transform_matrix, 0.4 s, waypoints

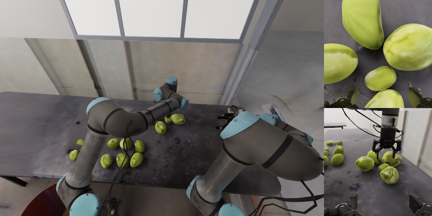R 531 -352 191, 29 83 -47, 95 -32 1, 87. L 680 -31 92, -4 2 -100, 99 -15 -4, 88. Camera -102 -17 949, 70 4 -71, 6 -100 1
right matrix: 0.148 0.946 0.288 0.531 0.449 -0.324 0.833 -0.352 0.881 0.005 -0.473 0.191; gripper: 0.087
left matrix: 0.146 0.989 -0.037 0.680 0.989 -0.145 0.019 -0.031 0.014 -0.040 -0.999 0.092; gripper: 0.088

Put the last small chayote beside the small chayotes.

right matrix: 0.148 0.946 0.288 0.532 0.449 -0.324 0.833 -0.352 0.881 0.006 -0.473 0.191
left matrix: 0.147 0.988 -0.036 0.677 0.989 -0.147 0.020 -0.028 0.014 -0.039 -0.999 0.016
